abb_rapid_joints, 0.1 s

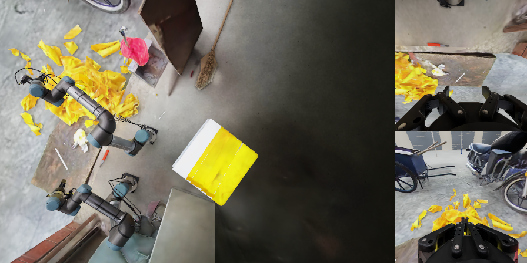R joints 70 -70 64 -130 -91 -179, 796 -393 686, 66 -26 -71, -36 -93 0, 3. L joints 72 -126 113 -103 -81 -17, 375 314 612, 46 2 -89, -2 100 1, 88. Camera -464 -387 2109, 1 -4 -100, -94 -35 0
T_ROB_R: MoveAbsJ [70.4,-69.7,64.2,-129.6,-91.1,-178.6], vmax, fine, tool0;
T_ROB_R: g_MoveTo 3.5;
T_ROB_L: MoveAbsJ [72.0,-125.9,113.2,-102.9,-80.9,-16.7], vmax, fine, tool0;
T_ROB_L: g_MoveTo 87.6;

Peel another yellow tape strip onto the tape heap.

T_ROB_R: MoveAbsJ [74.8,-58.4,60.0,-138.4,-90.7,-178.9], vmax, fine, tool0;
T_ROB_R: g_MoveTo 0.0;
